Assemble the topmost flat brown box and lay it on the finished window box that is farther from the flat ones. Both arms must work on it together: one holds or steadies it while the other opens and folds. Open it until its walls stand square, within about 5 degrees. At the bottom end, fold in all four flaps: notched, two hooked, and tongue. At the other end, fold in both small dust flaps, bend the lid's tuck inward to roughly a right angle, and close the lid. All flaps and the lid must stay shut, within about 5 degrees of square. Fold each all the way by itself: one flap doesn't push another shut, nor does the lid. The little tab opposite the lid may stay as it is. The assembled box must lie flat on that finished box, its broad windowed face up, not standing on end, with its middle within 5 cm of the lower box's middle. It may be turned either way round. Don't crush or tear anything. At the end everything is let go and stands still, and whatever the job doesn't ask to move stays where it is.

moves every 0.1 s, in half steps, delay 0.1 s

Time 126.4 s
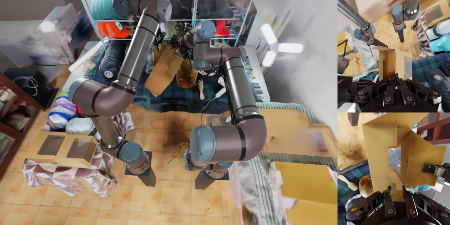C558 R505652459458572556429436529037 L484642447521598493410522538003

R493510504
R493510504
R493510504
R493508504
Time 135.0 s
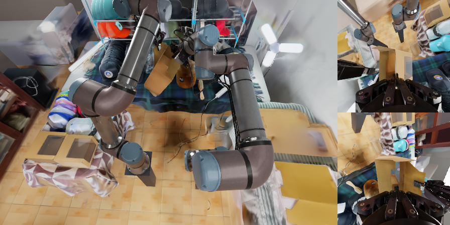C558 R505644435458572555429436530001 L484642447521598493410522538003

R508474457
R501480456
R497486455
R491490455
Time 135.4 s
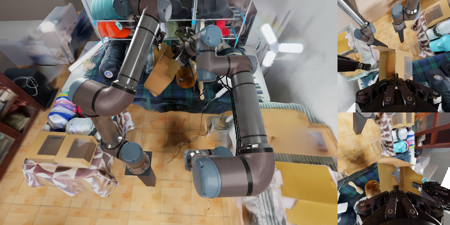C558 R505642430458572555429436529001 L484642447521598493410522538003

R488496452
R486500452
R487500458
R487500458
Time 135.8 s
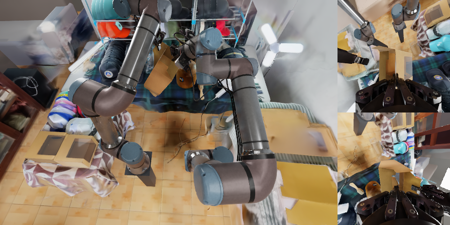C558 R504641425458572555429436529001 L484642447521598493410522538003

R487500458
R487500456
R486500452
R486500452
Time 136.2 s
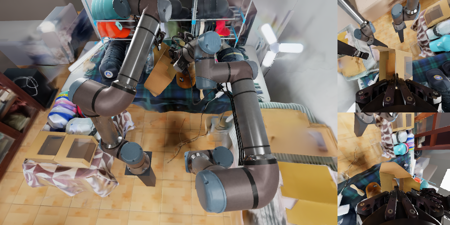C558 R502642420458572555429436529001 L484642447521598493410522538003

R487500458
R487500458
R487500458
R487500456
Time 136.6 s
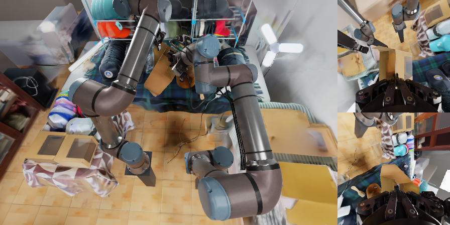C558 R501642415458572555429436529001 L484642447521598493410522538003

R486500454
R486502452
R487500458
R481506474
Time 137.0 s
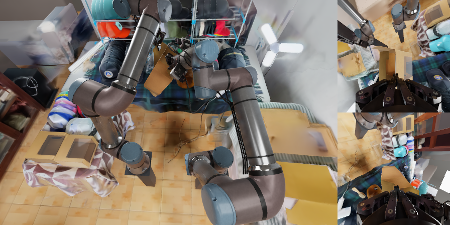C558 R499642410458572555429436529001 L484642447521598493410522538003

R475510490
R468512504
R464516513
R461518518
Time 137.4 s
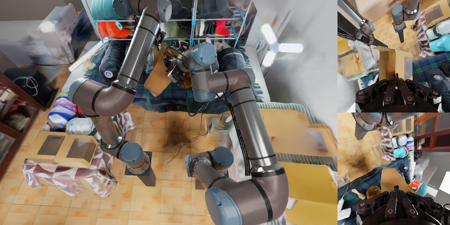C558 R496643408458572556429436529001 L484642447521598493410522538003

R465516517
R477510522
R489504530
R499498537
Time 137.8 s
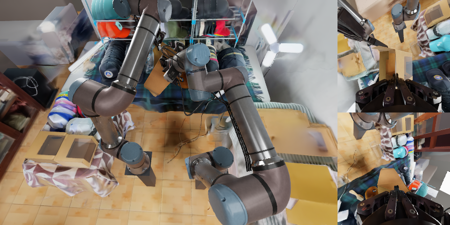C558 R492645411458572555429436529001 L484642447521598493410522538003

R505494536
R508496539
R508500541
R509502545
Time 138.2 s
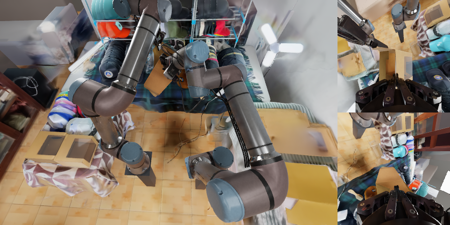C558 R493645415458572555429436530001 L484642447521598493410522538003

R512504547
R511504543
R509508543
R506512542
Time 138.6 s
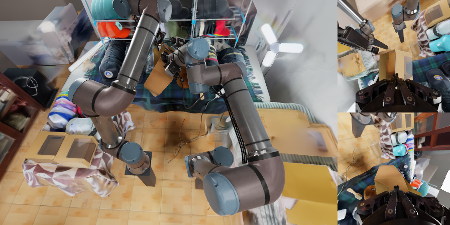C558 R494646421458572555429436530001 L484642447521598493410522538003

R505516542
R503518543
R502520541
R502522541
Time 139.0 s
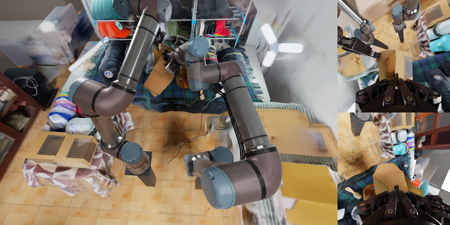C558 R494648426458572556429436529001 L484642447521598493410522538003

R502524541
R502524541
R500526541
R501522535
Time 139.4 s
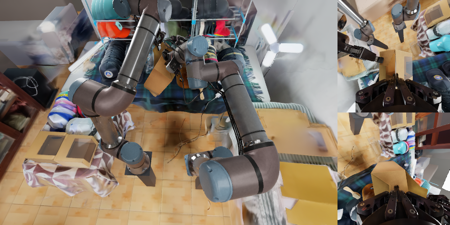C558 R495651431458572556429436529001 L484642447521598493410522538003

R497526530
R492530525
R491530521
R491524515
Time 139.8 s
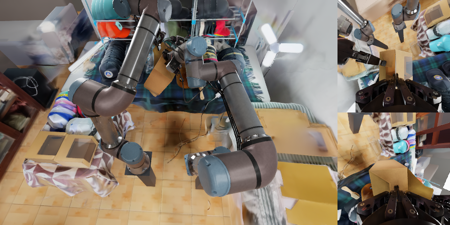C558 R494655434458572556429436529001 L484642447521598493410522538003

R494516510
R497508505
R499504502
hold
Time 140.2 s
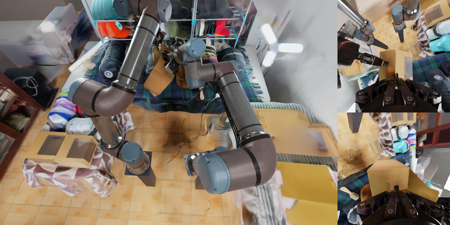C558 R493657436458572556429436529001 L484642447521598493410522538003

hold
R505486497
R513472493
R533446494
R553418497
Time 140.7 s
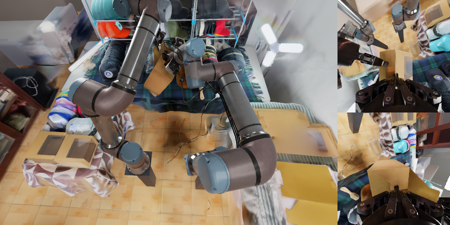C558 R494655435458572555429436530001 L484642447521598493410522538003

R570400499
R579390501
R564412500
R543438499
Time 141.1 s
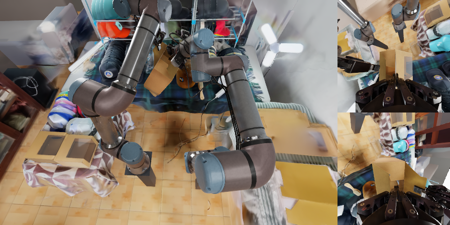C558 R502644436458572555429436530001 L484642447521598493410522538003

R526462497
R512478497
R506486499
R503490497
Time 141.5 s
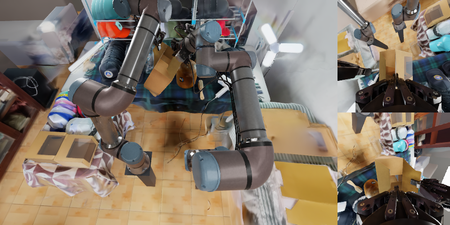C558 R505640436458572555429436530001 L484642447521598493410522538003

R501494498
R501496498
hold
hold
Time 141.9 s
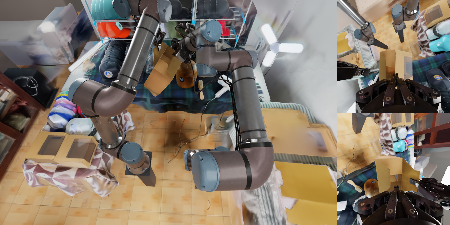C558 R506639435458572556429436529001 L484642447521598493410522538003

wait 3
L494498500498496500498
L480494501499488502498
L457486501497474505498
L430480499496458507498
L402472496495440512498
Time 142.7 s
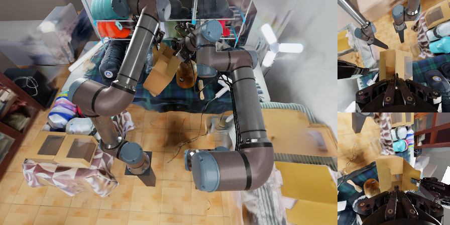C558 R506639435458572556429436529001 L481641447520598494408521532003

L378462490493424514498
L355454483492410517498
L339450475492400517498
L328446465492390517498
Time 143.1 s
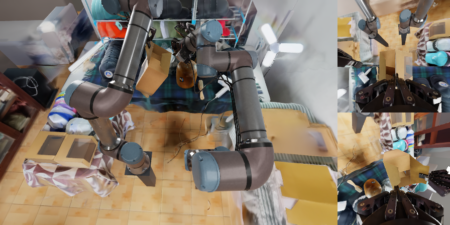C558 R506639435458572556429436529001 L466637446516599497401516500003

L321444455492386517498
L321442444492382518498
L323444436492384518498
L331446429494386516498
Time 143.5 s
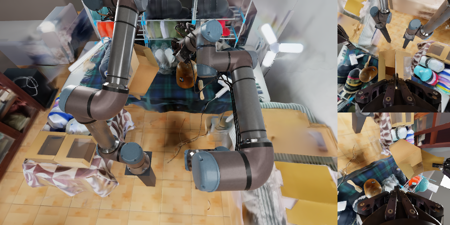C558 R506639435458572556429436529001 L445630441509600499412508454003

L345450426496392516498
L362454428497402513498
L384460433497414513498
L407468441499430511498
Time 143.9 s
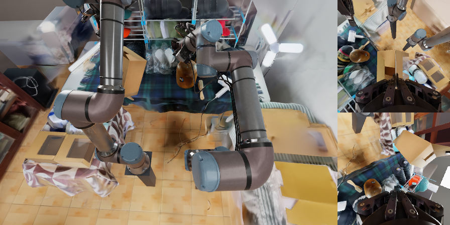C558 R506640435458572556429436529001 L426624432503600500440502420003

L433476455500450508498
L455484470499468504498
L475490482500482502498
L487494491500490502498
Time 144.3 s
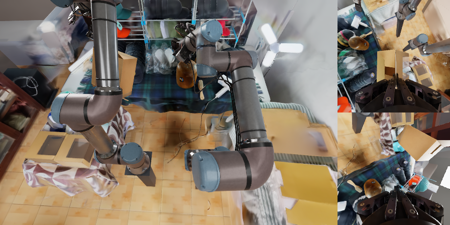C558 R506640435458572555429436529001 L419622427500600500457500410003

L493496496
L497498497
L497498497
hold
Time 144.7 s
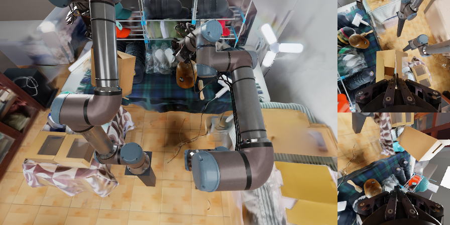C558 R506640435458572555429436529001 L418621427500600500459500409003

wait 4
R499500502
R494504508502498500500
R488506518506496500500
R480512528509494502500
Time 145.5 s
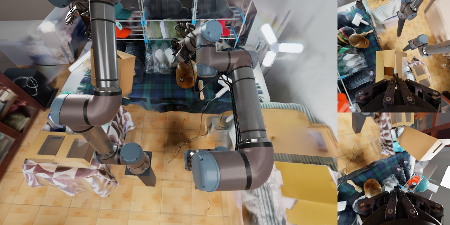C558 R505639436458571556429436529001 L418621427500600500459500409003

R473520538513492501500
R464526546515490502500
R456532553517488504500
R447536559522486505500
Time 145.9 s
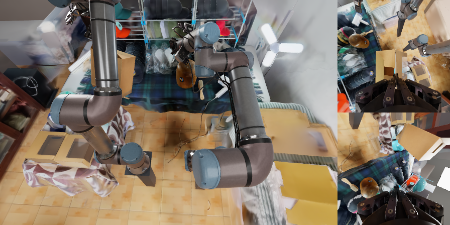C558 R502641441455568558429434523001 L418621427500600500459500409003

R439542561524486504500
R431548561526484506500
R424552559528482505500
R418558552531480507500
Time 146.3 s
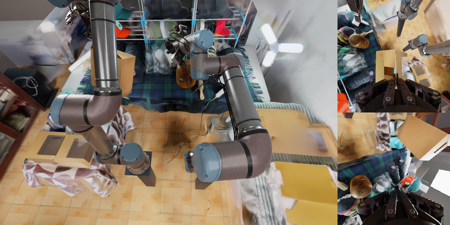C558 R495646448450561562429430511001 L418621427500600500459500409003

R412562543533478506500
R407566534535476508500
R403570523537476507500
R401572509539474509500
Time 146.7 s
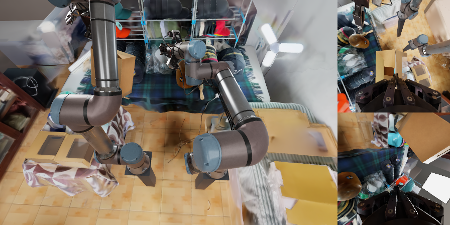C558 R484653454443550565431428494001 L418621427500600500459500409003

R401574492539474509500
R401574478540474511500
R403576461540474511500
R406576446540474511500
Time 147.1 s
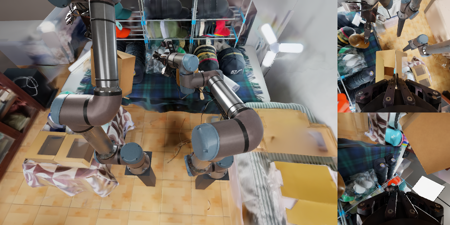C558 R472662453434536566436428475001 L418621427500600500459500409003

R410574432540474511500
R417572418540474511500
R422570404540474511500
R430566394538474511500
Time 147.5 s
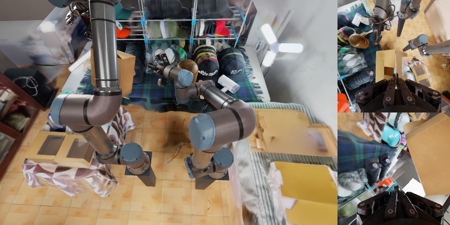C558 R461670445425522563443431456001 L418621427500600500459500409003

R438564386537476509500
R447560379535476510500
R454554376534478510500
R462550374531478509500
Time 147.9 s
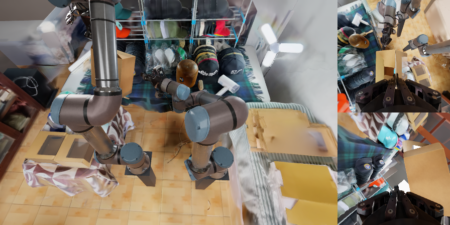C558 R454677431419509557451437440001 L418621427500600500459500409003

R468544376529480509500
R476540380529482509500
R482536387527484508500
R486530396522484507500
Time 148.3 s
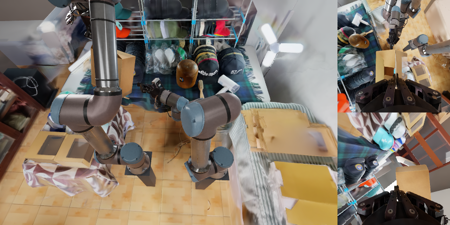C558 R450682417414499551458443429001 L418621427500600500459500409003

R488526406520486505500
R492522420516488504500
R496518435514492505500
R496514453509494504500
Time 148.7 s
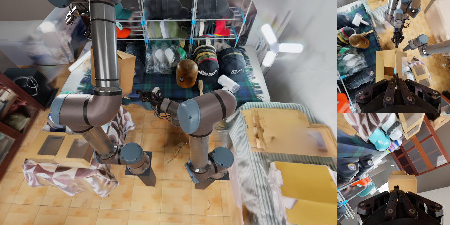C558 R449685406411493546464448422001 L418621427500600500459500409003

R498508469505496503500
R499506482
R499504490
R500504494
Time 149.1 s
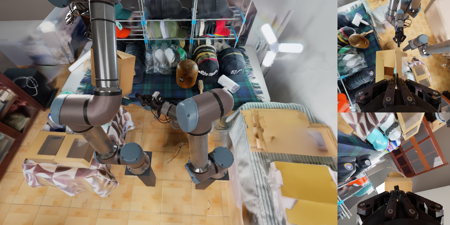C558 R449686403411491544466450421001 L418621427500600500459500409003

R500504498
R500502498
hold
hold
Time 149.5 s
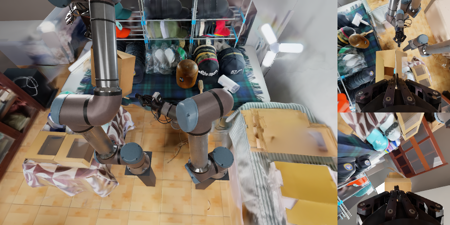C558 R448686402411491544466450421001 L418621427500600500459500409003

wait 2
R490504502
R480510503
R468514506502500500500
R463518507
R468514506
R467516506
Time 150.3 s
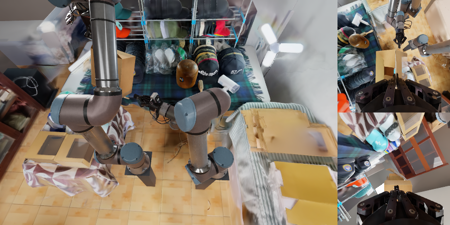C558 R445688403411491544466450421001 L418621427500600500459500409003

R465516507504500499500
R462518505
R458518506
R468514504
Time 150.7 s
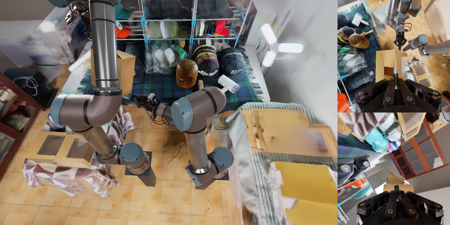C558 R441690403411491544466451420001 L418621427500600500459500409003

R467508508
R468504512
R467500515
R465500517
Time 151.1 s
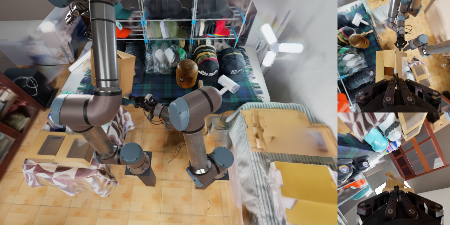C558 R437691404411491544466451420001 L418621427500600500459500409003

R467498517
R469498516
R474498513
R478496512
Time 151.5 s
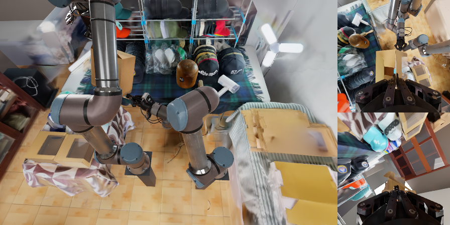C558 R433691406411491544466451420001 L418621427500600500459500409003

R481494513
R483492513
R485492512
R486492512
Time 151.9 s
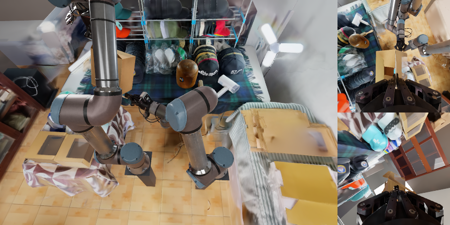C558 R431691408411491544466451420001 L418621427500600500459500409003

R488492511
R488492511
R490494509
R490494509
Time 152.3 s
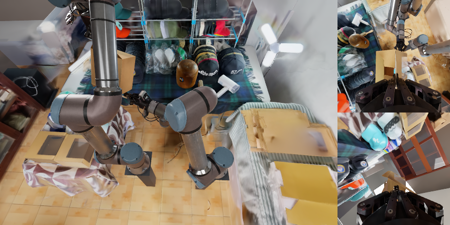C558 R429690409411491544466451420001 L418621427500600500459500409003

R492494508
R493496506
R497496505
R500496502
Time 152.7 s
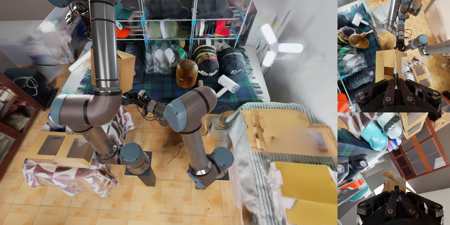C558 R428689409411491544466451420001 L418621427500600500459500409003

R504496501
R506496500
R508494500
R508494500
R508494500
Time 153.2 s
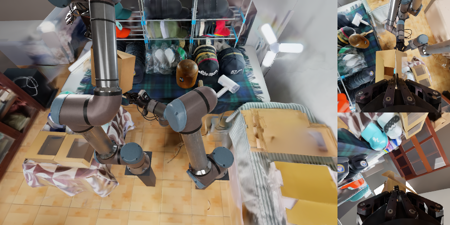C558 R429689409411491544466451420001 L418621427500600500459500409003

R508494498
R508494498
R510492498
R508494498
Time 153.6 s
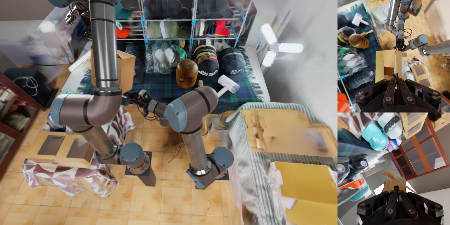C558 R430689409411491544466451420001 L418621427500600500459500409003

R506494499
R504496499
R502496501
R502496501
R502496501
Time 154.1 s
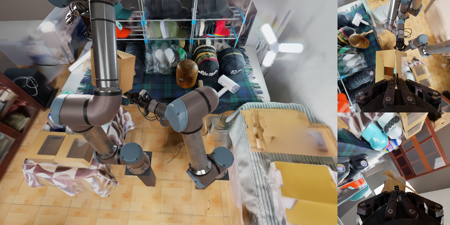C558 R430689409411491544466451420001 L418621427500600500459500409003

hold
hold
hold
hold
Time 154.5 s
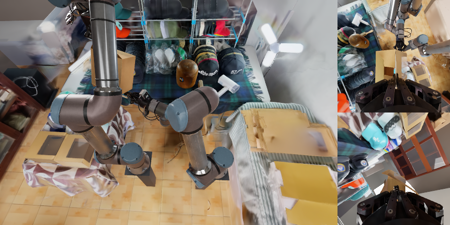C558 R430688409411491544466451420001 L418621427500600500459500409003

R505504495
R512508489
R520510482
R530512480
R536512479
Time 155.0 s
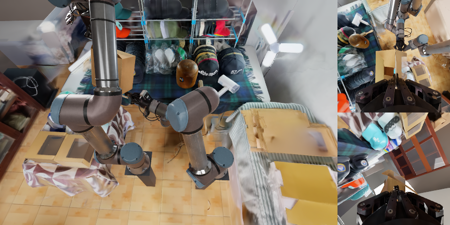C558 R432689408411491544466451420001 L418621427500600500459500409003

R540510478
R542510477
R532508481
R530512495494500501500 L500500500500516500498
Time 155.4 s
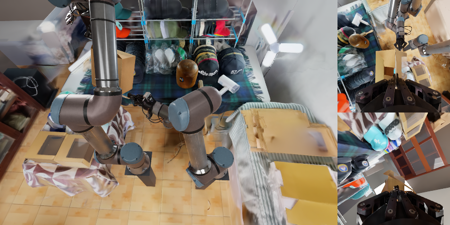C558 R437690405411491544466451420001 L418621427500600500459500409003

R526518506490500501500 L500500500500532500498
R527522516484500502514 L500500500500568500498
R526526522480498503505 L500500500500598500498
R527526526478498503507 L500500500500630500498
